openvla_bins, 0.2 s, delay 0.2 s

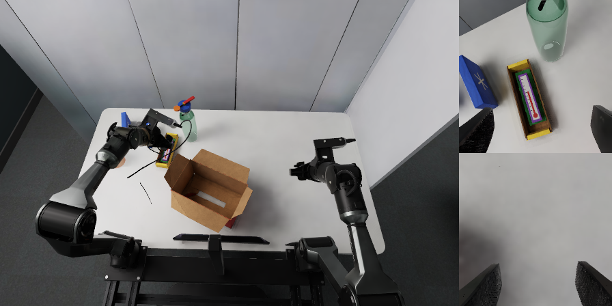R 256 48 810, -2 -3 100, 100 -6 2, 59. L -251 -61 918, 15 -9 98, 91 39 -11, 78. Camera 978, 0 -51 -86

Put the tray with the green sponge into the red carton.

128 128 128 128 128 128 163 121 142 145 113 123 118 213
